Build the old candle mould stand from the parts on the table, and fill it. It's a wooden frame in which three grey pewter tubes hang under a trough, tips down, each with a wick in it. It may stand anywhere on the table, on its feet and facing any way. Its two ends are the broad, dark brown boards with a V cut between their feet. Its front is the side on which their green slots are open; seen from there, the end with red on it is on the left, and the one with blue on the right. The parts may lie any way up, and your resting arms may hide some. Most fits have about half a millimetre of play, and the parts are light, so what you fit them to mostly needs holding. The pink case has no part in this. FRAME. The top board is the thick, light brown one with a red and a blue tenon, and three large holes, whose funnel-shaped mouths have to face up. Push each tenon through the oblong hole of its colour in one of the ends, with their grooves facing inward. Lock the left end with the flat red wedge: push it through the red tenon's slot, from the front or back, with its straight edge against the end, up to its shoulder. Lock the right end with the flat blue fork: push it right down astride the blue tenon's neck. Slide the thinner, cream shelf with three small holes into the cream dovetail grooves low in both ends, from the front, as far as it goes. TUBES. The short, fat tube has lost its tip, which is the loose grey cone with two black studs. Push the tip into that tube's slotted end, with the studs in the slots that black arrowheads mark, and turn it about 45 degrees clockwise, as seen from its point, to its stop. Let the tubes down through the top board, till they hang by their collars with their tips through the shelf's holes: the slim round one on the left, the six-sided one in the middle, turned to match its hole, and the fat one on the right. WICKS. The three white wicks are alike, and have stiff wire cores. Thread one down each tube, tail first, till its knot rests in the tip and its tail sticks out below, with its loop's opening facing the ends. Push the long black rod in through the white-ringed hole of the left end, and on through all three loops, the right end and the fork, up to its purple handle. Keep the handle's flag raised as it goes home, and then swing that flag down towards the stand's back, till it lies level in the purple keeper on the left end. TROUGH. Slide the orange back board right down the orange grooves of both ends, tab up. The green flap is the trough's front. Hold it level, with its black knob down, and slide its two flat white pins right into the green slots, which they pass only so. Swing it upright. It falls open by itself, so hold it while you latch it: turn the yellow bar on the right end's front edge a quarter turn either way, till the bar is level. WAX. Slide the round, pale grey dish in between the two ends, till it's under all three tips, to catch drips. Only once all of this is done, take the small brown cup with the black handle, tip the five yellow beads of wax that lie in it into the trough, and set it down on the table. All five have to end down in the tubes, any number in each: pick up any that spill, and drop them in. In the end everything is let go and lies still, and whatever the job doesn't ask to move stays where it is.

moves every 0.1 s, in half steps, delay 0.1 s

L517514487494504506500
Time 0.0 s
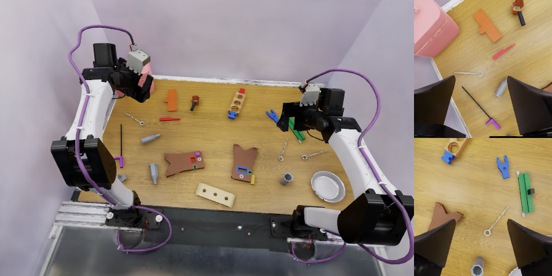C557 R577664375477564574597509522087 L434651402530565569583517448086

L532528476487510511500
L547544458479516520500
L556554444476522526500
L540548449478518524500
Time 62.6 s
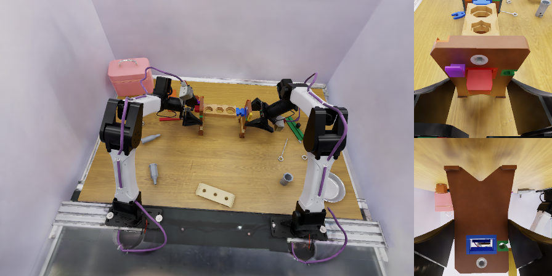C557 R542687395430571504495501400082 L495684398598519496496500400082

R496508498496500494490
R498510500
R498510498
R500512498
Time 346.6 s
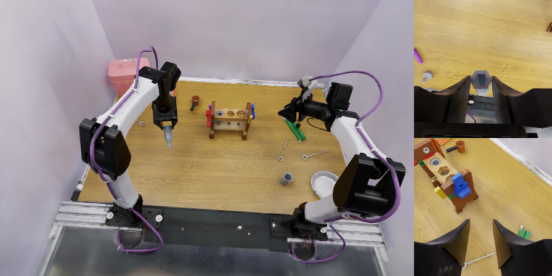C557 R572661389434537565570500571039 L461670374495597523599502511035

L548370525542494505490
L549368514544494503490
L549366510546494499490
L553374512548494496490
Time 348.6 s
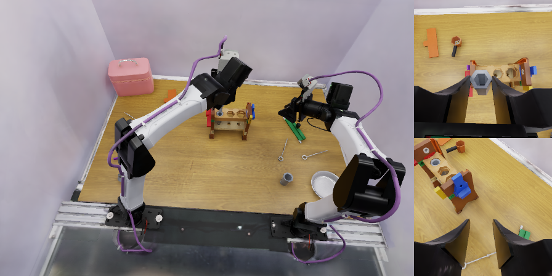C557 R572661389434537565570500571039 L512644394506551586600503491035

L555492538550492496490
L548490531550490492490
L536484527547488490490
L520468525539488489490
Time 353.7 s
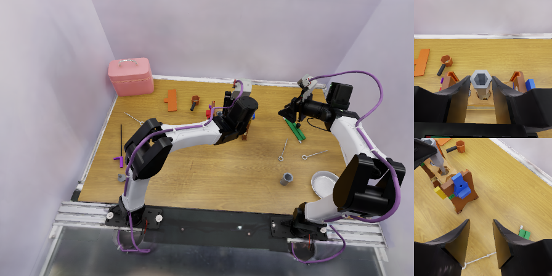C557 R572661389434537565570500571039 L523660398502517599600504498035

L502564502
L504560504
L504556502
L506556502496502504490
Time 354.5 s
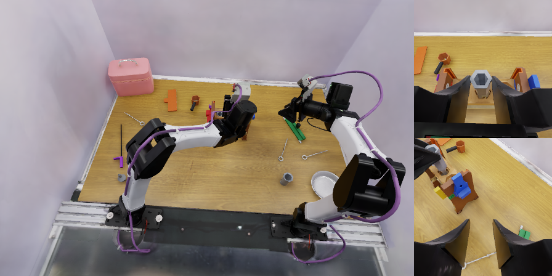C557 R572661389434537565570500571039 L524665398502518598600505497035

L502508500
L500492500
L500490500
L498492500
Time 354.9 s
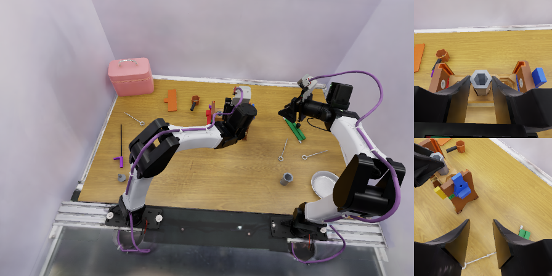C557 R572661389434537565570500571039 L524669398503519598600506496035

L498494500
L498494500
L498494500
L498494500
L500494498
L498494500
L498494500
L498494500
L498494500
L500494500
L500494500
L498494500
L500494500
L498496500
L498508498
L496520498498500502490
L496532498498500504490
L496540498
L498542498
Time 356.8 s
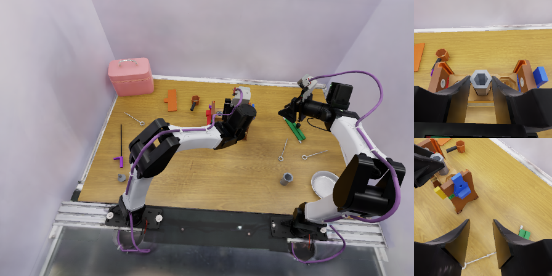C557 R572661389434537565570500571039 L524669397503519598600506496035

L498548498496500506490
L498552498495500508490
L498558498495500510490
L498564498495500510490
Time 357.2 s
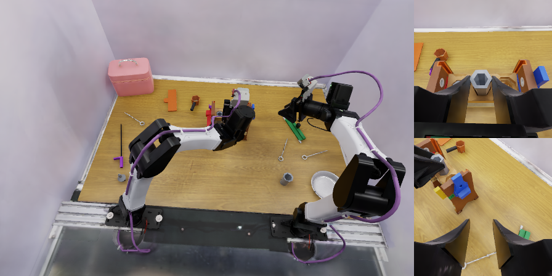C557 R572661389434537565570500571039 L524670397503518598600504496035

L498570498495500510490
L498570498493500513490
L500560500495500510490
L502548502495500508490
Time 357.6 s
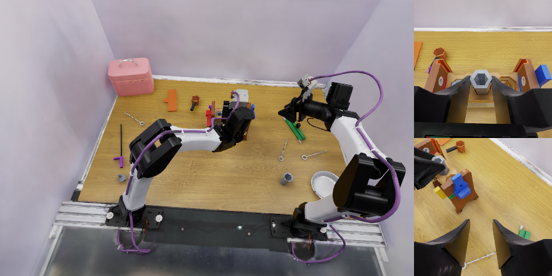C557 R572661389434537565570500571039 L524672397503517599600503496035

L502546500495500508490
L502546500495500508490
L502546500495500508490
L502546500495500508490
L502544502497500508490
L502540502496500506490
L502536502496500506490
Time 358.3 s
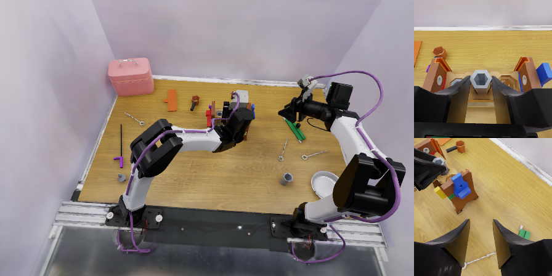C557 R572661389434537565570500571039 L524673398503517598600504496035

L500520500
L500508500
L500506500
L500506500
L500506500
L500506500
L500506500
L500506500
L500506500
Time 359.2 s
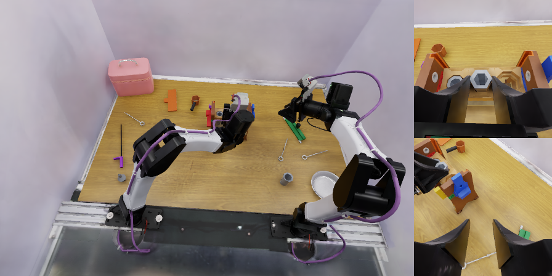C557 R572661389434537565570500571039 L524676398502519598600505496035

hold
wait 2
L500502500500500500514
L500502500500500500511
L500502500500500500510
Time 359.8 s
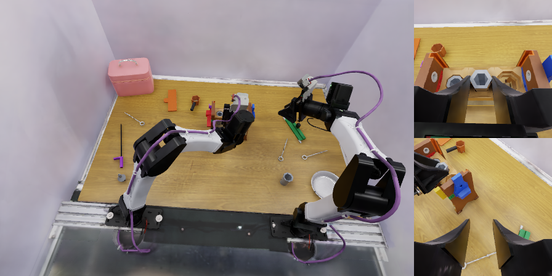C557 R572661389434537565570500571039 L524676398502518598600505497040

L500504500
hold
hold
hold
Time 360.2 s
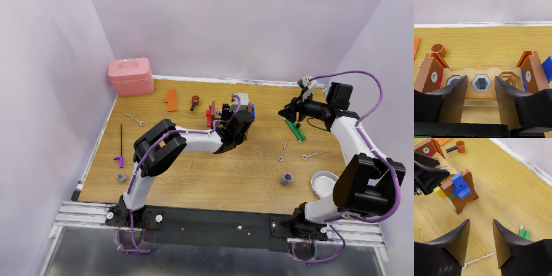C557 R572661389434537565570500571039 L524676398502518598600505497046

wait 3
L502494494
L503486488
L503478484
L499470482
L496454478
L496440472
L474422476493506513500
L455404485490510521500
L435396491484516527500
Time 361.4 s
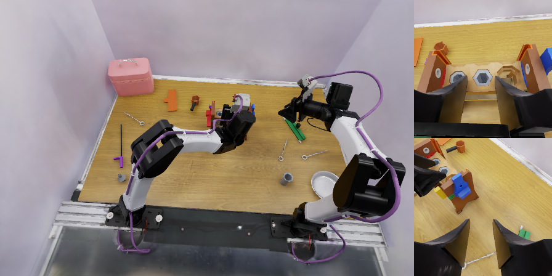C557 R572661389434537565570500571039 L523675395503522597599511494046

L425398491482520531500
L415412492479522536500
L413428484475526540500
L414440472473528540487
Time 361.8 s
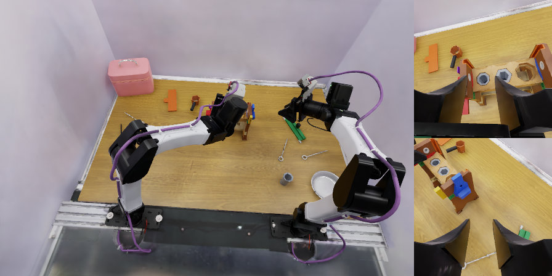C557 R572661389434537565570500571039 L513665393508532594596523484046

L413442462473530538487
L436448469480524528490
L435450463480524524500
L433450459480524522500
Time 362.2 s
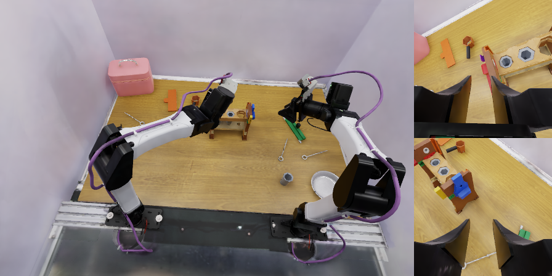C557 R572661389434537565570500571039 L501661389512547587588535469032

L435454461481520519500
L427448455483520517500
L426448449483522517500
L428454449483522517500
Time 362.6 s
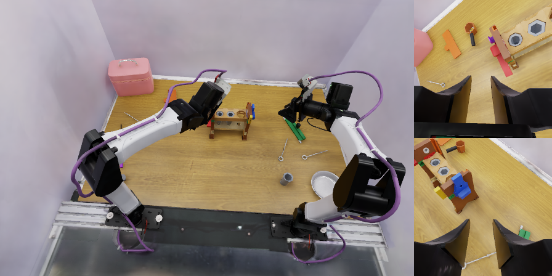C557 R572661389434537565570500571039 L492659384514559580581540457032

L422462446481522519500
L418470446481522519500
L420474446481520519500
L416482446482520521500
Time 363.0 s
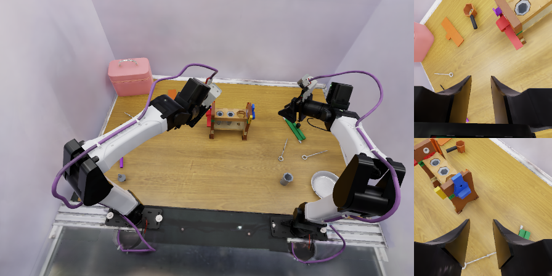C557 R572661389434537565570500571039 L481657377515568572573541445032

L414490444480520526500
L416498448482520525500
L412508448480520528500
L410516446478522530500
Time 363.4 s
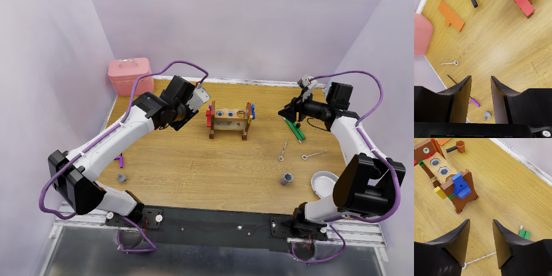C557 R572661389434537565570500571039 L470657371513576564564542436032

L416518450480520530500
L416522452480522530500
L416524452480522532500
L423522458482520527500
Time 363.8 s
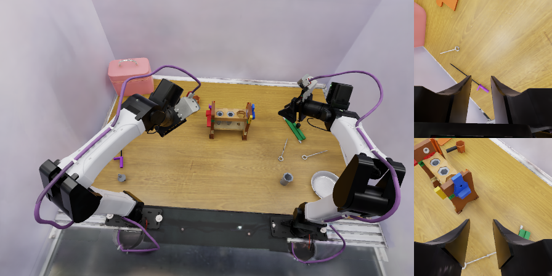C557 R572661389434537565570500571039 L458661365507584554553543427032

L421524458480522528500
L421526458478524530500
L429524461480522526500
L429526457478524528500
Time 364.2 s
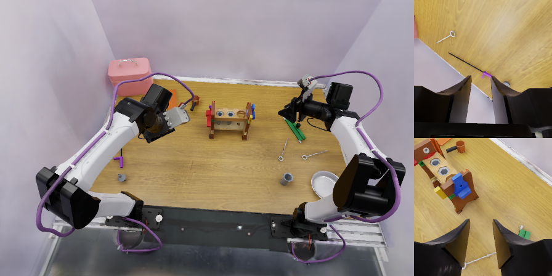C557 R572661389434537565570500571039 L447666360499589545542541419032

L427528455478526526500
L435524457480524524500
L434524451476524522500
L436526449474528522500
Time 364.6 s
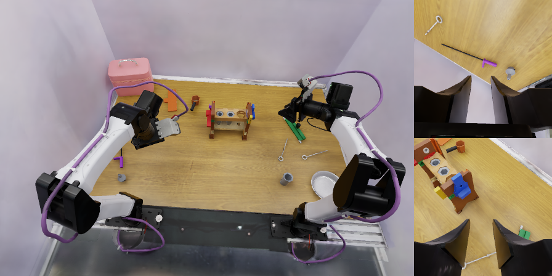C557 R572661389434537565570500571039 L437672356492593536532537413032

L442524450475524518500
L440528442471526518500
L443528438469528516500
L452524443471526512500
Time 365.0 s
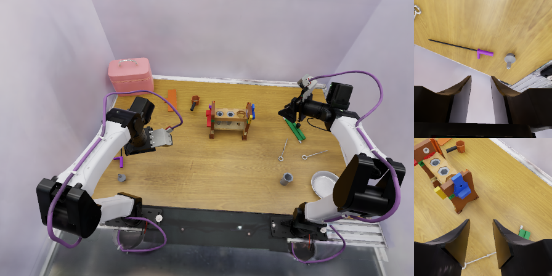C557 R572661389434537565570500571039 L428677350486596525520527406032

L453526437469526510500
L457526437469528508500
L461528435468526506500
L470530444474522506500
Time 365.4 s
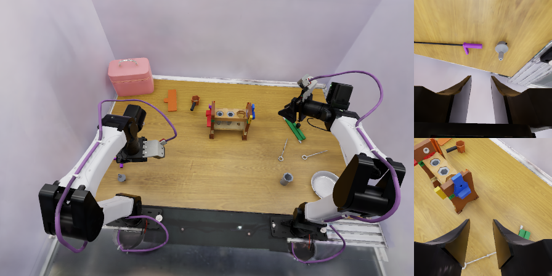C557 R572661389434537565570500571039 L421683342483598513510515402032

L479528459480518503500
L486526469486516501500
L486520479490512501500
L491516485494510500500
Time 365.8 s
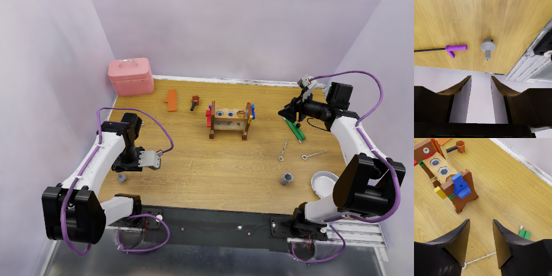C557 R572661389434537565570500571039 L417688336481598504503504400032

L493512488496508498500
L493512490496506498500
L491510491
L493512490498506500500
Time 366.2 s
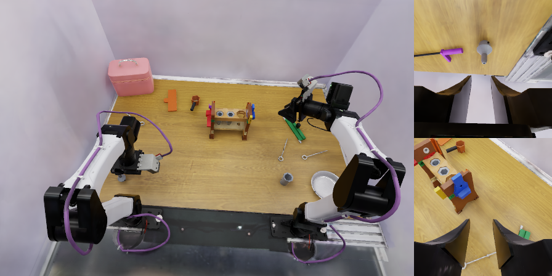C557 R572661389434537565570500571039 L416691335481598502501502400032

L495508490498506500500
L497502492
L498496494
L498494494
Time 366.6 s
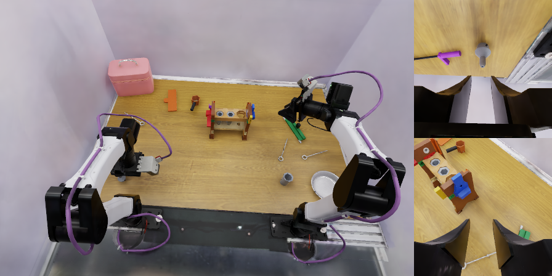C557 R572661389434537565570500571039 L416693335482598501499501400032

L497494492
L497496492
L497498492
L499498492
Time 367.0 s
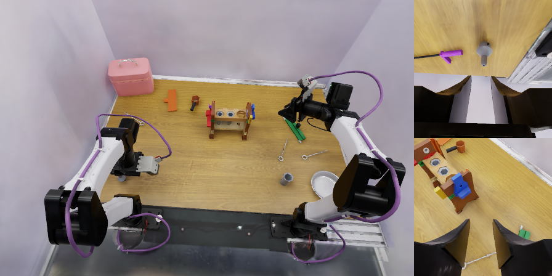C557 R572661389434537565570500571039 L416693335482598503498503400032

L500500494
L500500494
L500500496
hold
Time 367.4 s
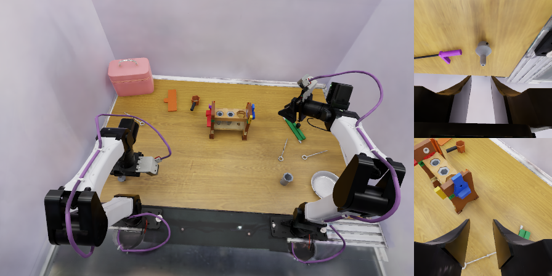C557 R572661389434537565570500571039 L415692334482598502498502400032

hold
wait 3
L498508500
L496516500
L494524498
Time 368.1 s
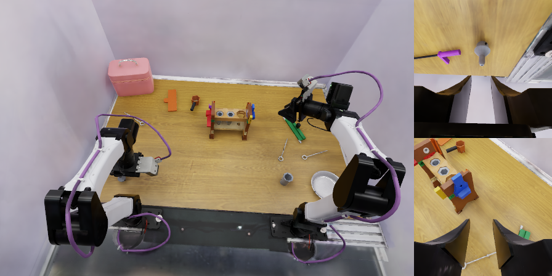C557 R572661389434537565570500571039 L415693334482598501498501400032

L494528502
L495530510
L497530514
L497526516
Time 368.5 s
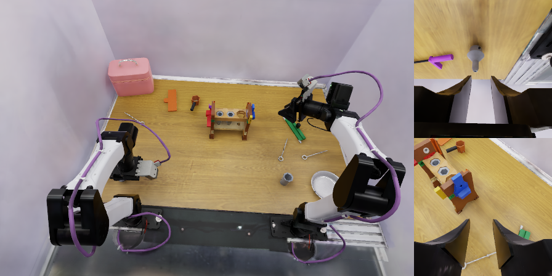C557 R572661389434537565570500571039 L414696332482598498499498400032

L497524516
L497522518
L497522516
L497522514
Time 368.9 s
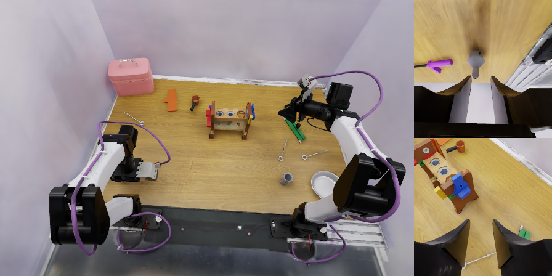C557 R572661389434537565570500571039 L414700332482598499498499400032

L497520514
L497516514
L499512514
L499508514
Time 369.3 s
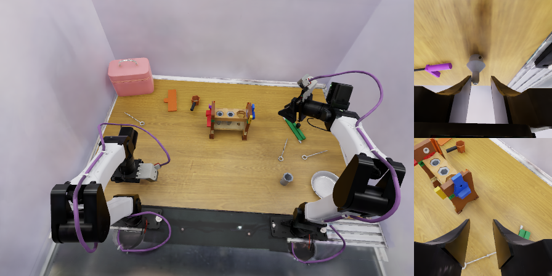C557 R572661389434537565570500571039 L413702332482598499498499400032

L501506512
L501506510
L501506510
L501504508
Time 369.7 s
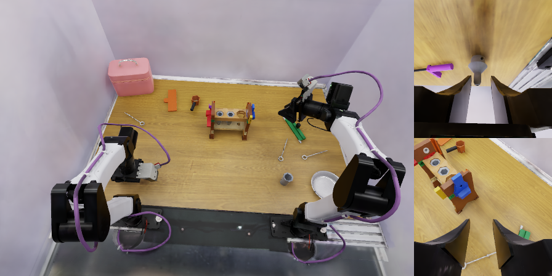C557 R572661389434537565570500571039 L413703333482598500498500400032

L500502506
L500500504
hold
hold
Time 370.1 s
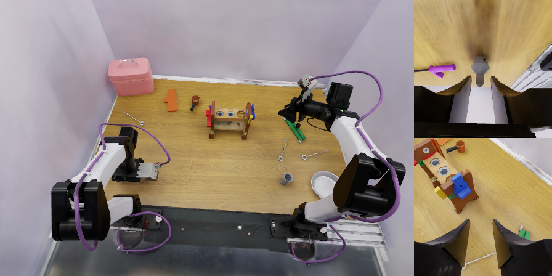C557 R572661389434537565570500571039 L413703334482598501498501400032

hold
L500500498498500500468
L500500498498500500468
L500500498498500500481
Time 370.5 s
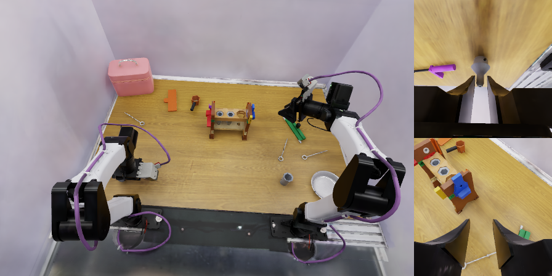C557 R572661389434537565570500571039 L413703334482598501498501400020

L500500498500500500490
L500500498500500500490
L500500498500500500490
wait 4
L502476500
L502452500
L527438510500510500490
L552430524502518500490
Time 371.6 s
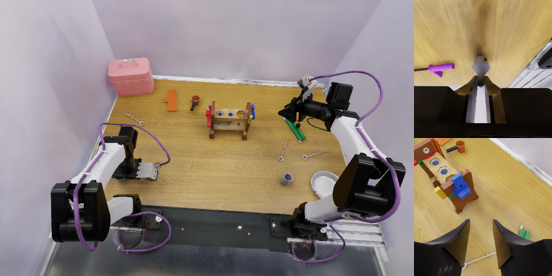C557 R572661389434537565570500571039 L413701333482598501498500400011

L550448520500516500490
L561468512498514500490
L567484507498512500490
L571486511498514500490
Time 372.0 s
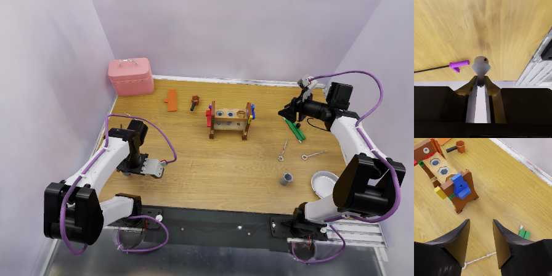C557 R572661389434537565570500571039 L422695337482598504484501401012

L580484518502518500490
L580484522504516500490
L588484524504518500490
L596486523506520500490
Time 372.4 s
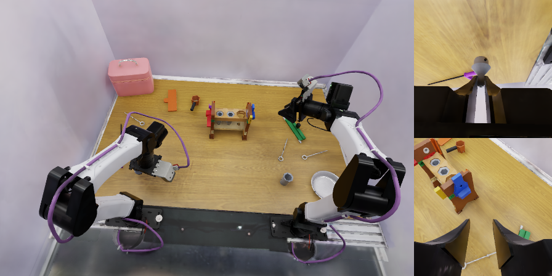C557 R572661389434537565570500571039 L434695338482598504469498405012

L596486527506518498490
L598486527508520497490
L572486525508510495490
L574488525508512495490
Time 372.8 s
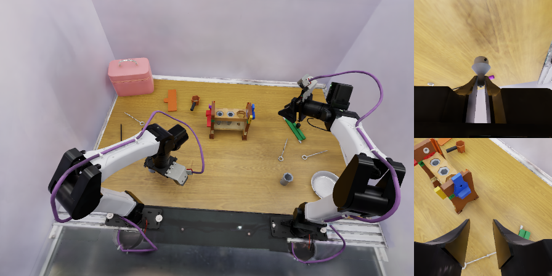C557 R572661389434537565570500571039 L447695340481598505455496411012

L580488528508514493490
L599488531508522495490
L580488524508516495490
L580488524508516493490
